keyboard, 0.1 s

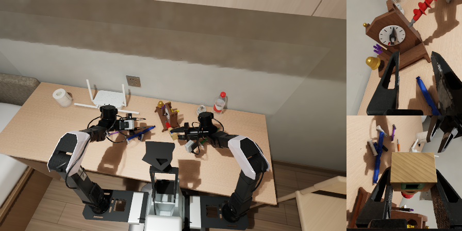R 15 796 420, -96 27 8, -24 -93 27, 38. L -139 784 475, 90 33 30, 8 54 -84, 35. Camera 989, 1 83 56, 100 -2 0

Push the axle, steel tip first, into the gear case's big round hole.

R> d11 f9 w2 i6 q1 l3 x38 L> x1
